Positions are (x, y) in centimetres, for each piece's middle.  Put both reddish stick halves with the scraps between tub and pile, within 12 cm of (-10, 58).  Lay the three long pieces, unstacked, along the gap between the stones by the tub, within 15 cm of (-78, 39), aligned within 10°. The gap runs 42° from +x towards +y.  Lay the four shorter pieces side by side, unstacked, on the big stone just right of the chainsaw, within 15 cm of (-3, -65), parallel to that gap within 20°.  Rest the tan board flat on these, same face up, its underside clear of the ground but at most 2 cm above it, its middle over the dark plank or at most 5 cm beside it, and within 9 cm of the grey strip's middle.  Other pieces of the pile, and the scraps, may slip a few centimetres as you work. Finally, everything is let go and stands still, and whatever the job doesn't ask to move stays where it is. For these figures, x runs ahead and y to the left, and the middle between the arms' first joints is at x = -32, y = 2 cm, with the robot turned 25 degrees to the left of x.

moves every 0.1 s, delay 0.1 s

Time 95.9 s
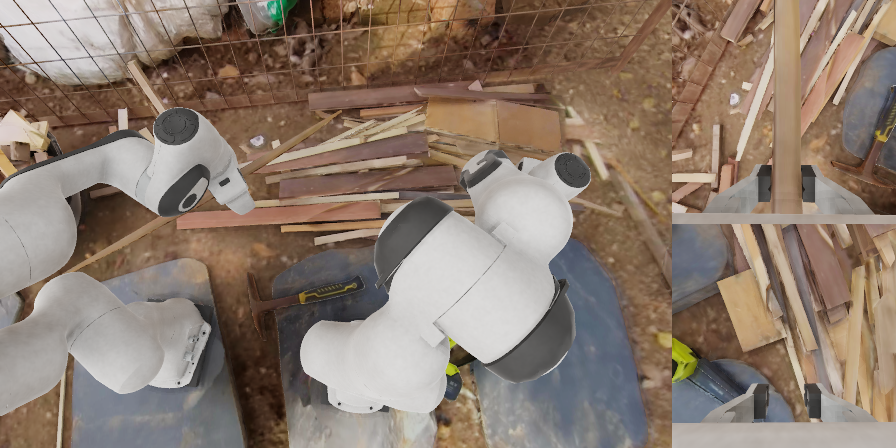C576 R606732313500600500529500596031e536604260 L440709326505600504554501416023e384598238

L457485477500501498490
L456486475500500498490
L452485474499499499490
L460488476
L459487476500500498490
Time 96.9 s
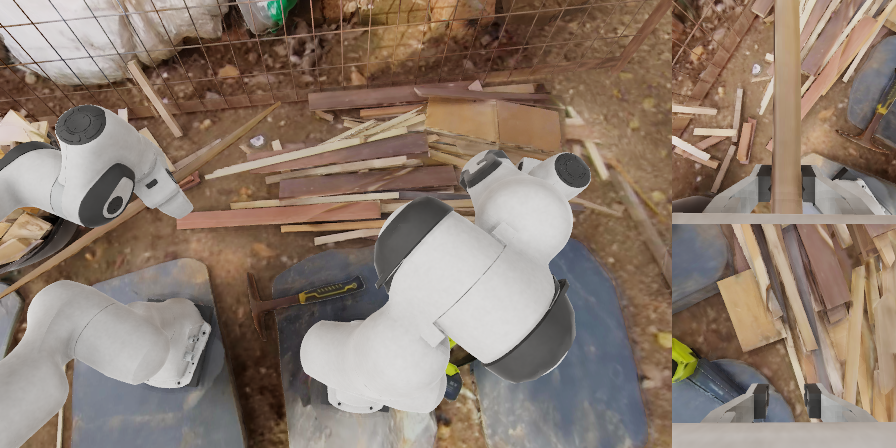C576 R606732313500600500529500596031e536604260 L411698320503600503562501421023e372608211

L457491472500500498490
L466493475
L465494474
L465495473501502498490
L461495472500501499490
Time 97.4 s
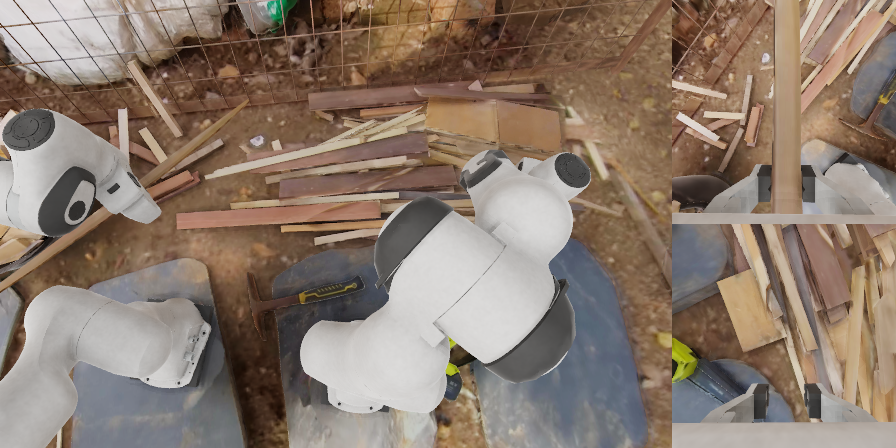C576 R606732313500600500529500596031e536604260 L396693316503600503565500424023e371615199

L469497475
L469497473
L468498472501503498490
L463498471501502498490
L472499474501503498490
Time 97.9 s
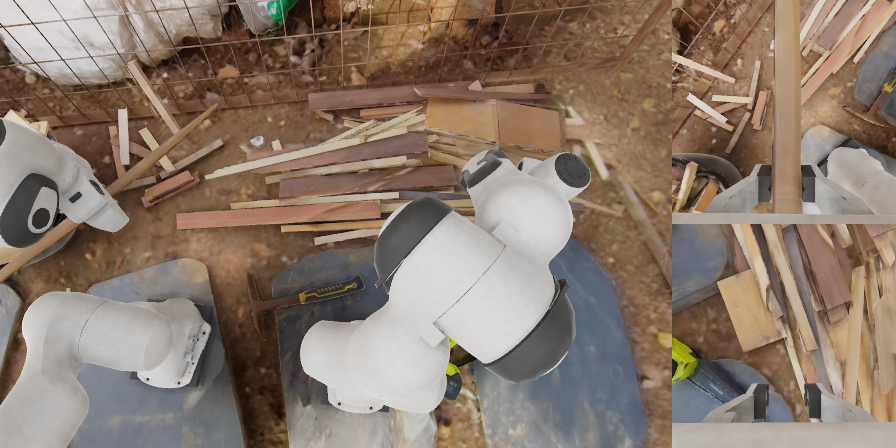C576 R606732313500600500529500596031e536604260 L381691310502600503568500426023e375621190

L471499473501503498490
L470500472501503498490
L466500470501503499490e513531472
L473500474501504498490e510528476
L474501473501504498490
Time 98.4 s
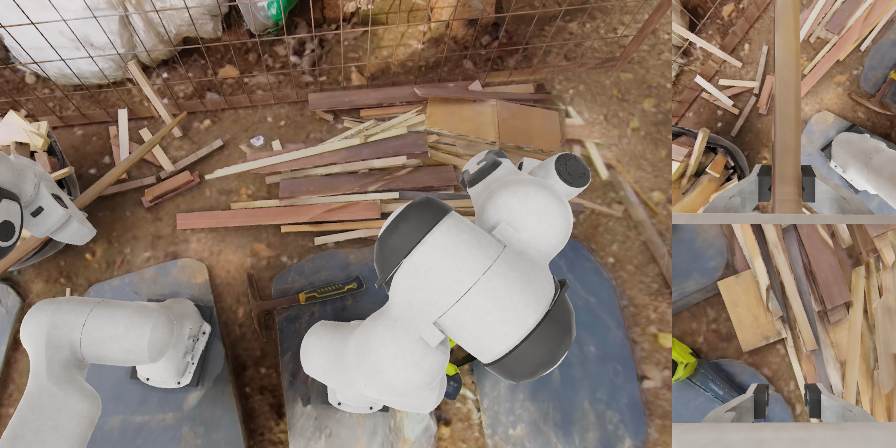C576 R606732313500600500529500596031e536604260 L367690303502600502570501428023e380627183

L474502472501505498490
L469503470501505498490
L476503474501505498490
L476505472501505498490
L477507470501505498490
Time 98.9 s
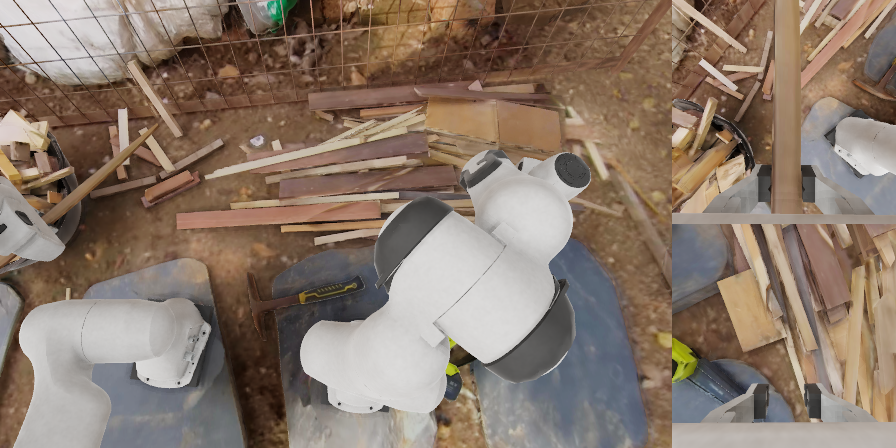C576 R606732313500600500529500596031e536604260 L353690296502600502571500429023e384631179

L474508466501505498490e516527481
L481507472501505498490e512527482
L483508469502505498490
L485509467502505498490
L483511463502505498490
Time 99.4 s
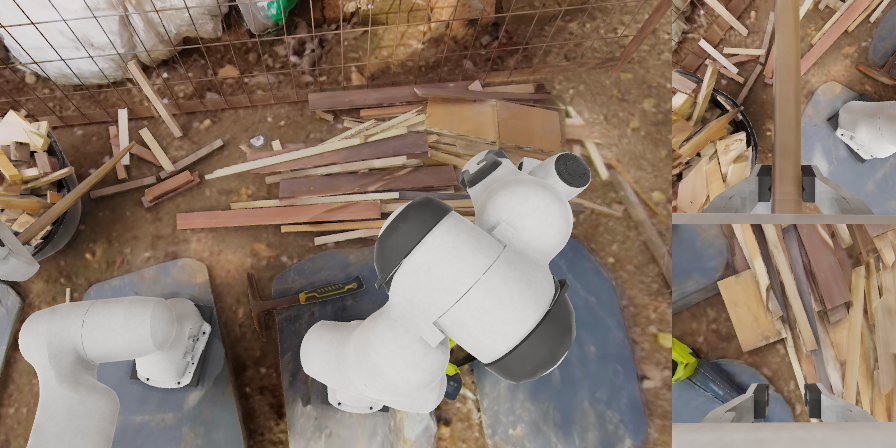C576 R606732313500600500529500596031e536604260 L341693286501600501571500430023e388635176

L489509469502504498490
L491510467503504498490
L492512465502504499490
L491515461502504499490
L496513468503504499490e525534485
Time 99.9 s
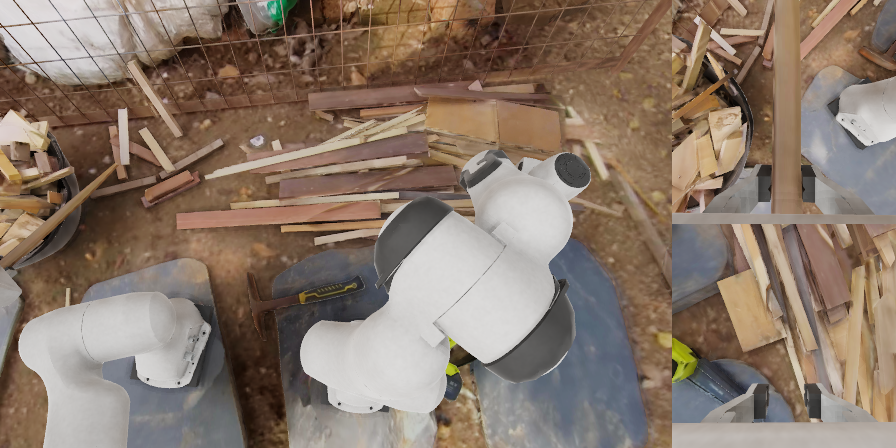C576 R606732313500600500529500596031e536604260 L332697274501600500573499432023e395640173

L499514467503504499490e529537485
L501515466503503499490
L501517463503503499490
L505514471504504499490
L507516470504504499490
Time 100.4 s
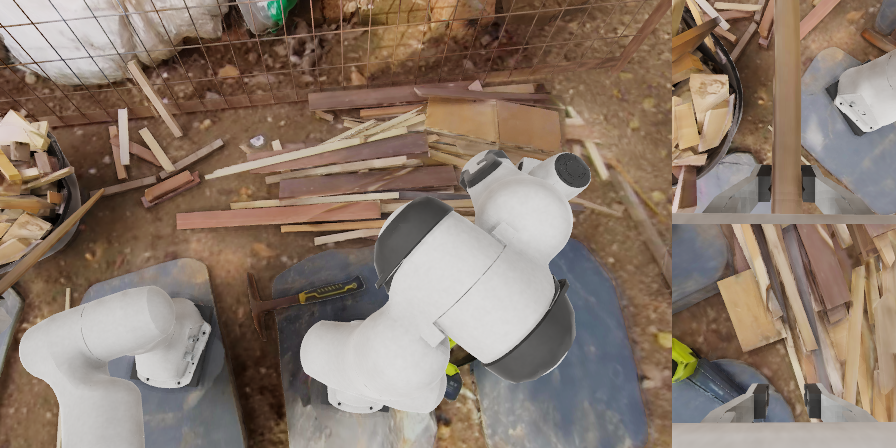C576 R606732313500600500529500596031e536604260 L325702259501600499576498435023e404645171

L509517468504503500490
L509520465503503500490
L511516474503504500490
L512517474504503500490
L512517473503503500490
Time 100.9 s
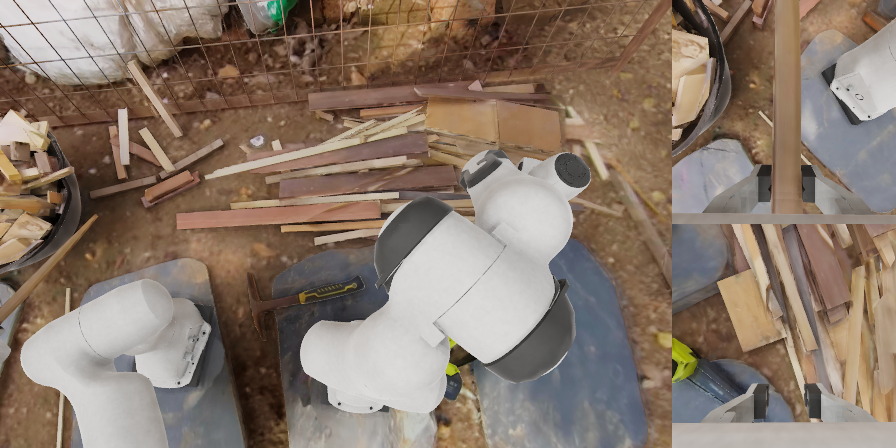C576 R606732313500600500529500596031e536604260 L323708245502600499578498438023e416650171

L511520469503503500490
L512516477504504500490
L511516476504503501490e537520509
L510516475504503501490e536518511
L508518471504502502490
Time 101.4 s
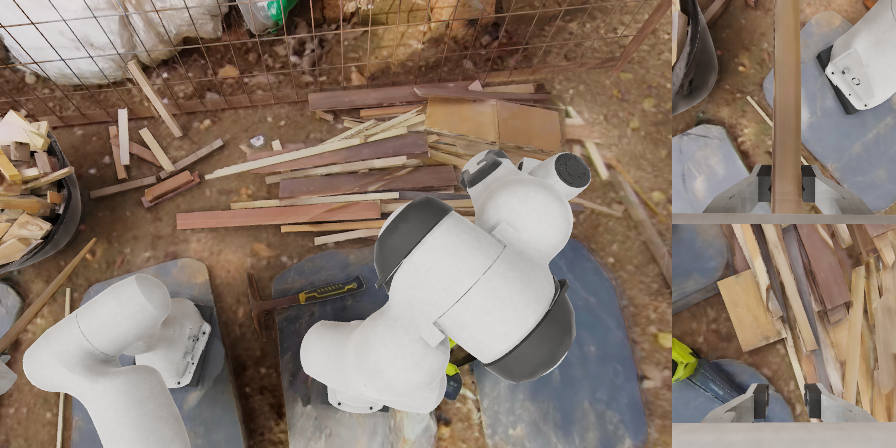C576 R606732313500600500529500596031e536604260 L323714231502600498581497442023e426653173

L507515480504503502490
L504517479504501502490
L502518477504500502490
L500521473504499502490
L500517480504501501490
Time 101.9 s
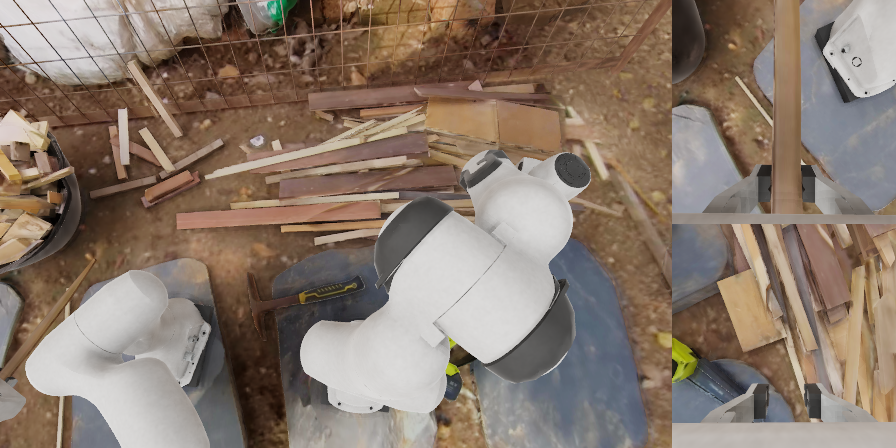C576 R606732313500600500529500596031e536604260 L323721217502600498585497447023e434656176

L499519479504499501490
L497521479503497501490
L496525475502495502490
L498520482502496501490
L496524485502492501490
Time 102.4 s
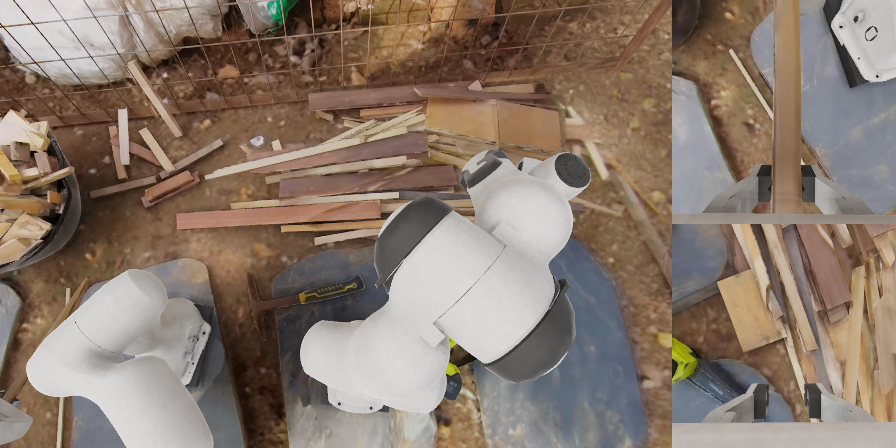C576 R606732313500600500529500596031e536604260 L321730205501600499589499455023e436659176

L493527486502487501490
L493526490501488501490
L490529496502485500490e481497490
L486530502501482500490e475498487
L484532507501479500490
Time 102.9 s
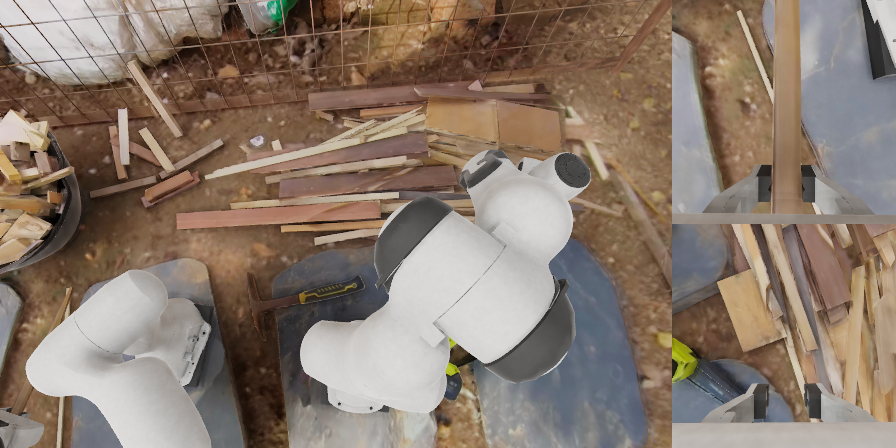C576 R606732313500600500529500596031e536604260 L319740196500600500597500474023e434662175

L482534509500478499490
L483537511500478499490
L483541511501478500490
L487530511502485500490
L491530512503491501490
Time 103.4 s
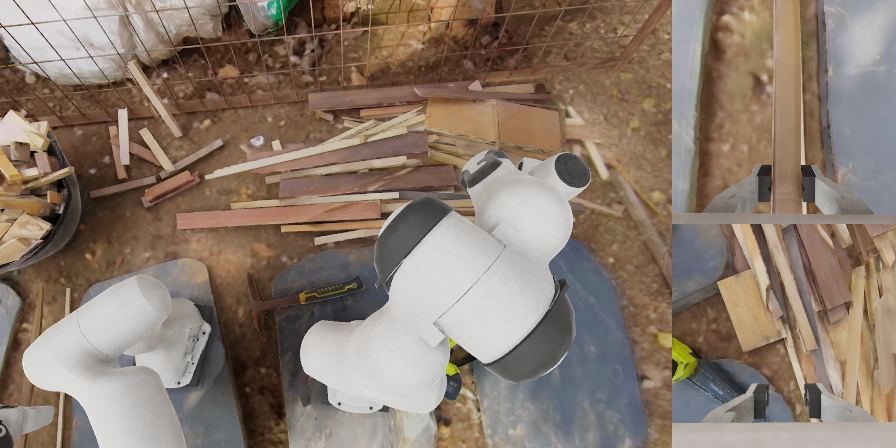C576 R606732313500600500529500596031e536604260 L314754195501600497600499506023e424664169

L493528513503496501490
L495528514503498502490e488516494
L495520517504500502490e491514495
L495517518505501502490
L494514518504502502490
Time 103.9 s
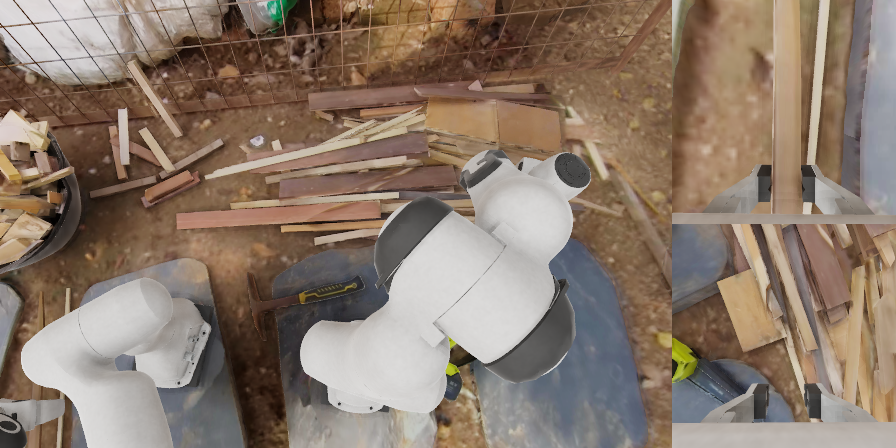C576 R606732313500600500529500596031e536604260 L313765193502600496599499515023e418667167

L494514517504502502490
L494513518504502502490
L494510519505502502490
L494509520505502502490
L493509520505503502490e495513497
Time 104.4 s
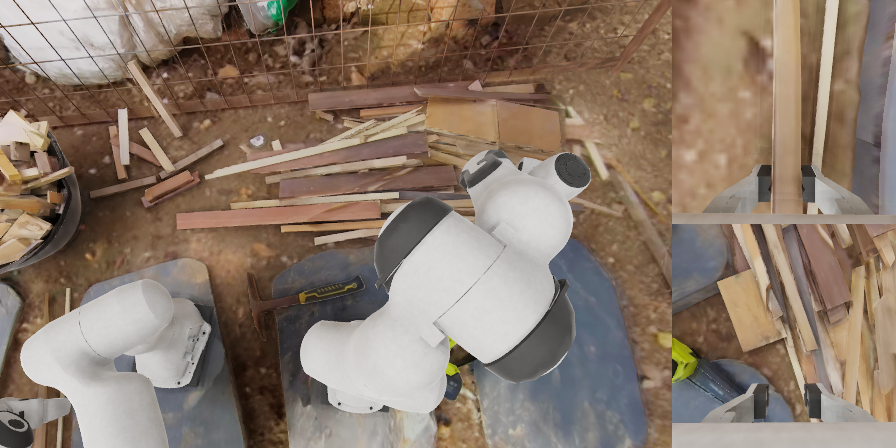C576 R606732313500600500529500596031e536604260 L313769193502600495599499515023e416668166

L493510520505503502490e494513497
L493511520505502502490
L494508519505502502490
L494504519505502502490
L494502519505502502490
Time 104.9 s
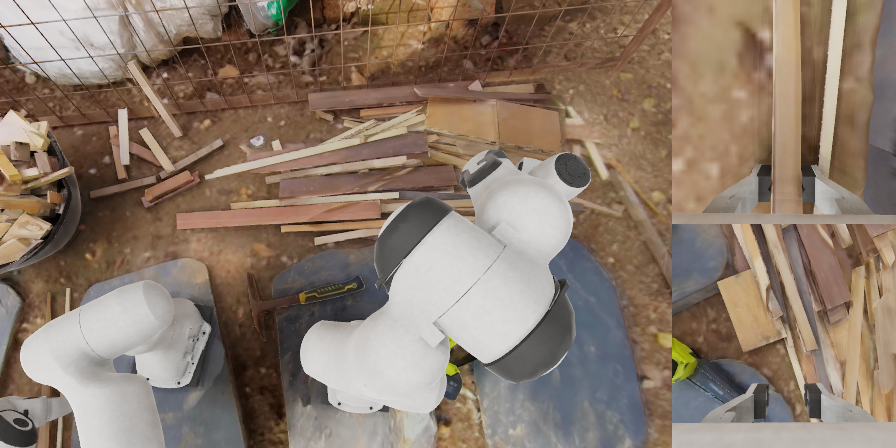C576 R606732313500600500529500596031e536604260 L313773193502600496599499515023e415669166

L494501519504502502490
L494501519504502502490
L495501519504502502490
L496500518504502502490
L497500514503502501490
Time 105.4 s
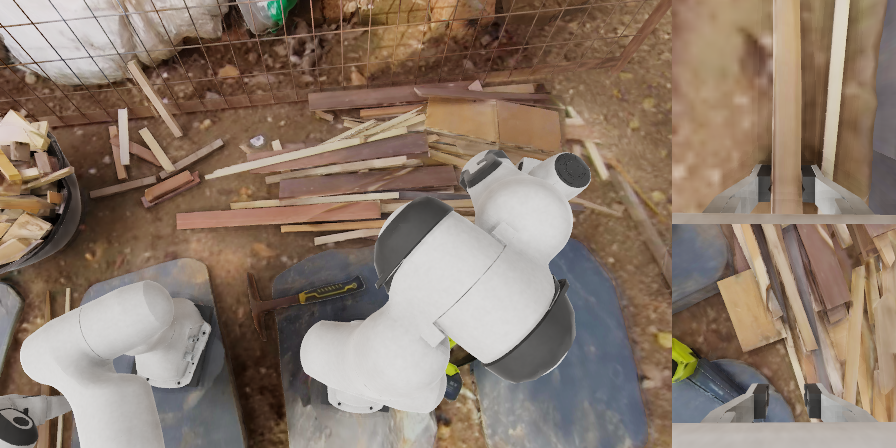C576 R606732313500600500529500596031e536604260 L312773195501600497599499514023e414670166

L500499509
L502499503
L503499499
L504499497
L504499497
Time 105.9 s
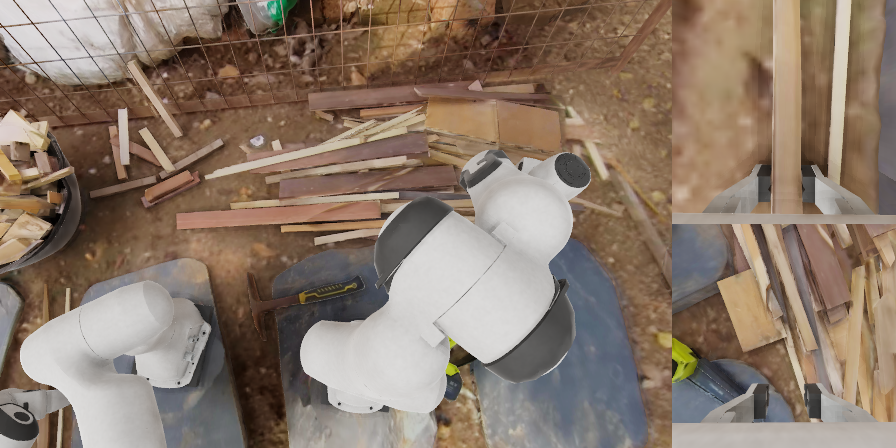C576 R606732313500600500529500596031e536604260 L311773198500600500599500513023e414672165

L504498497
L504499497
L503498497
L502498498
L501498499
L501498499
L500498499
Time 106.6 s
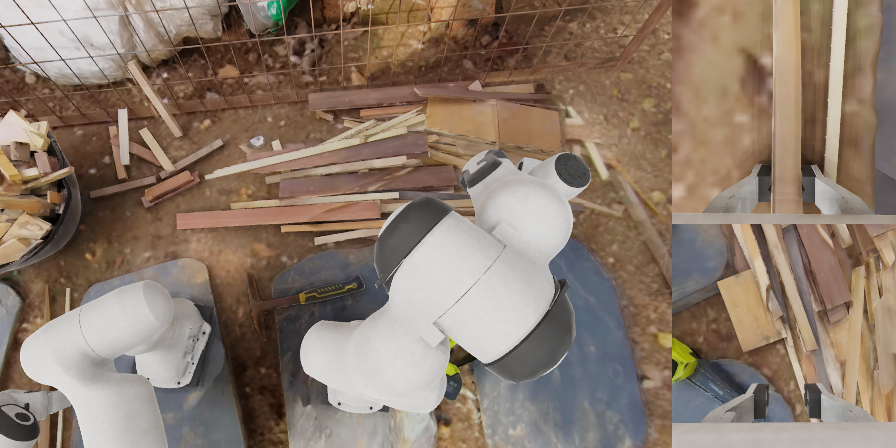C576 R606732313500600500529500596031e536604260 L311773198500600500599500513023e415672166

L500498499
L500498499
hold
hold
hold
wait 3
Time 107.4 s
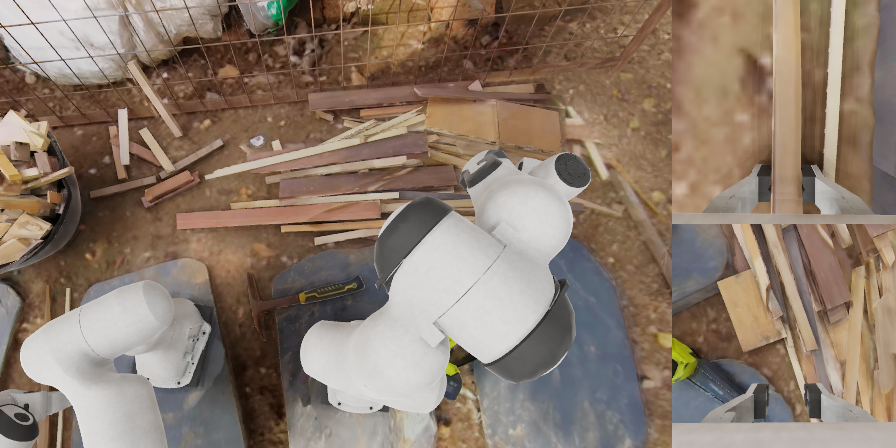C576 R606732313500600500529500596031e536604260 L311773198500600499599500513023e415672166

hold
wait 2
L499500500501499500514
L499500500501499500511
L499500500501499500511
L500501501
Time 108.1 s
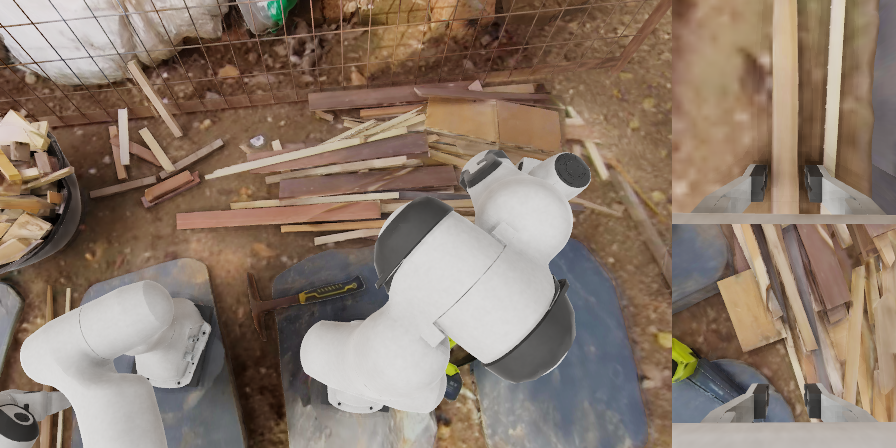C576 R606732313500600500529500596031e536604260 L311773198500600499599500512033e415672166

L500501501
hold
hold
hold
L500484501
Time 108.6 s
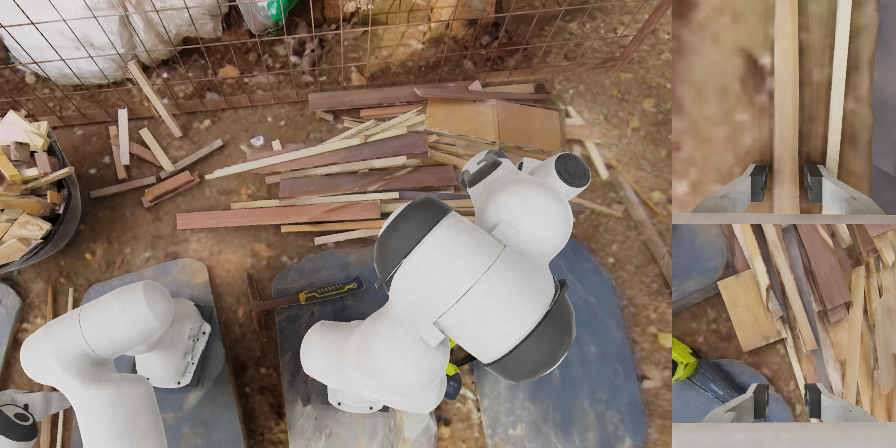C576 R606732313500600500529500596031e536604260 L311773198500600499599500513033e415671166

L500467501
L502445507500503500500
L507430512498507499500
L513425523497512497500
L518427532496516496500e512446516
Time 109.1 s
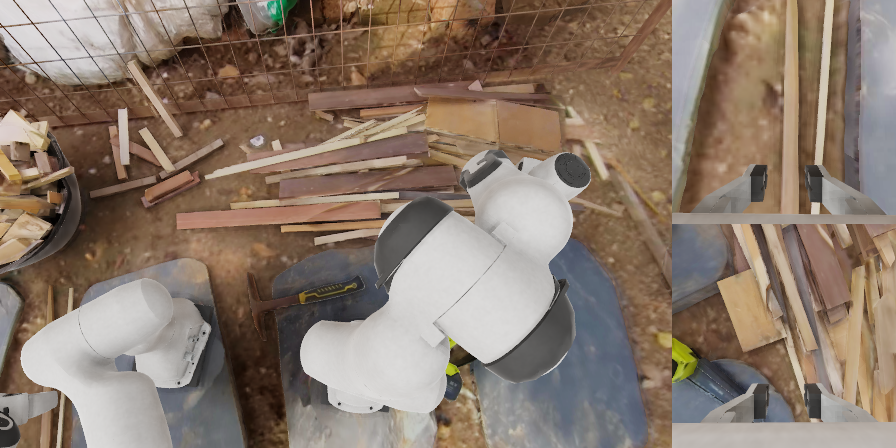C576 R606732313500600500529500596031e536604260 L310758201499600503599500513033e418666167

L521434541496517496500e510450516
L522440546496517497500
L523446550496515497500
L522450553497514498500
L521452555499512499500
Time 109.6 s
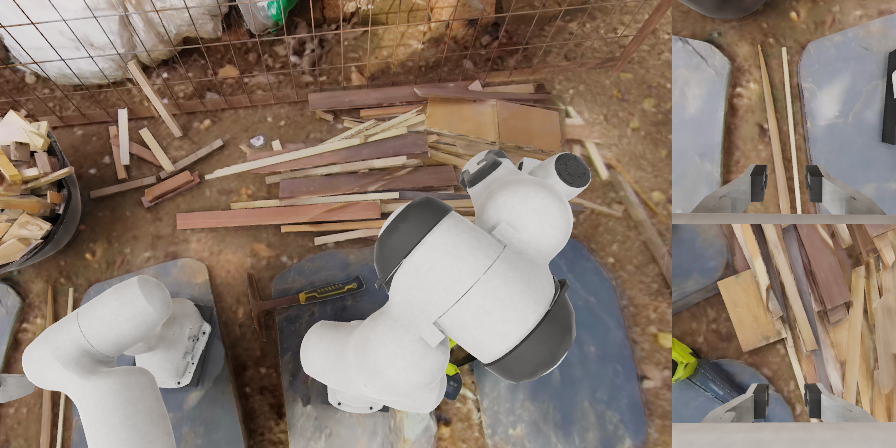C576 R606732313500600500529500596031e536604260 L315733219503600502600497495033e420652172

L520454556499510500500
L519455557500508501500
L517455560500507501500
L514461555501505502500
L511465550501504502500
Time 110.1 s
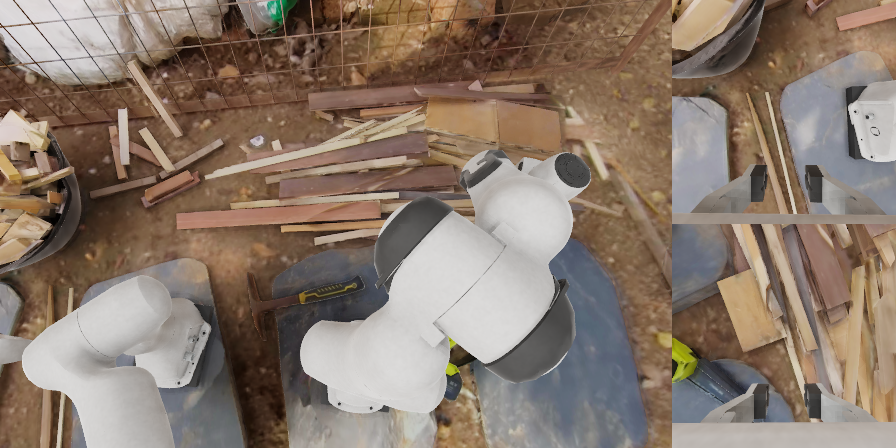C576 R606732313500600500529500596031e536604260 L324716241505600501598495482033e419645174

L510469545502503502500
L507475533503502502500
L509476532503502503500
L511476534504501503500
L514474538504501503500
